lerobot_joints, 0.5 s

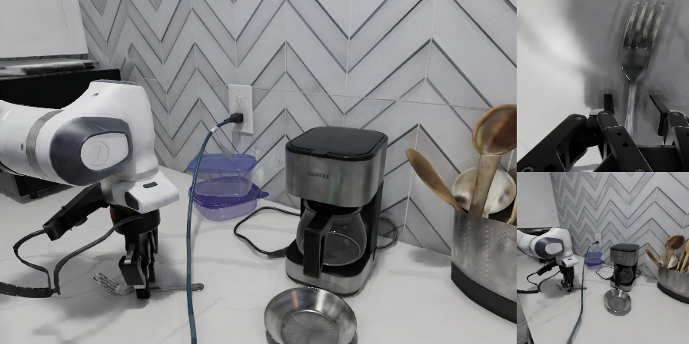R joints 4 10 -1 -121 0 130 59, 565 25 14, -2 0 -100, 84 54 -2, 34. Camera 236 -417 416, 79 49 -36, 52 -85 -2
{"j1.pos": 3.9, "j2.pos": 10.1, "j3.pos": -1.2, "j4.pos": -120.8, "j5.pos": 0.1, "j6.pos": 129.9, "j7.pos": 59.1, "grip.pos": 40}

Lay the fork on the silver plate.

{"j1.pos": 3.9, "j2.pos": 10.5, "j3.pos": -1.2, "j4.pos": -121.1, "j5.pos": 0.1, "j6.pos": 130.8, "j7.pos": 59.1, "grip.pos": 30}
